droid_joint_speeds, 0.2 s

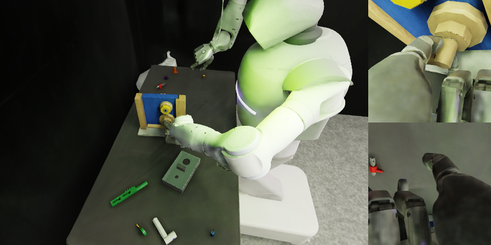R joints 156 -40 -118 126 -110 -32 -32, 348 -387 142, 31 -32 -89, -94 -27 -22, 39, tips -53 -66 200, -51 -114 199, -29 -73 101, -9 -76 96, 11 -84 87. L joints 80 -40 -17 85 44 -23 -15, 491 21 82, 37 -92 -12, -15 6 -99, 16, tips -42 84 192, -44 112 194, -23 80 98, -2 81 92, 15 86 84. Camera 364 727 826, 4 -70 -72, -100 -5 0

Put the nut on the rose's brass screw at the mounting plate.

[-0.06, -0.07, -0.06, -0.06, 0.07, -0.03, -0.01, 0.59, 0.000, 0.000, 0.000, 0.000, 0.000, 0.000, 0.000, 0.000, 0.000, 0.000, 0.000, 0.000, 0.000, 0.000, 0.000, 0.00, 0.00, 0.00, 0.00, 0.00, 0.00, 0.00, 1.00, 0.000, 0.000, 0.000, 0.000, 0.000, 0.000, 0.000, 0.000, 0.000, 0.000, 0.000, 0.000, 0.000, 0.000, 0.000]
